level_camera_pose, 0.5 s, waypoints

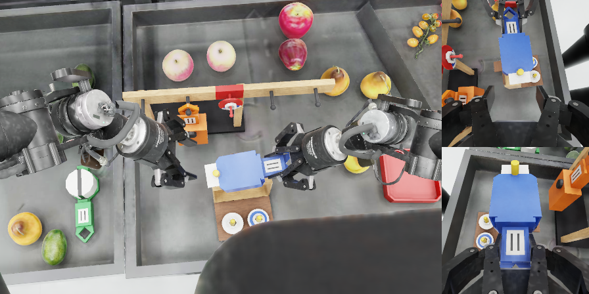R 108 845 250, -60 80 -2, -15 -10 98, 39. L -57 767 239, 52 85 0, 1 0 -100, 63. Camera 1053, 0 94 33, 100 0 0
R527711313440580498485490598039 L486692310552585500501500400063

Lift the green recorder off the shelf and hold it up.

R535710318445583501457470585000 L485693310552585501504499400064
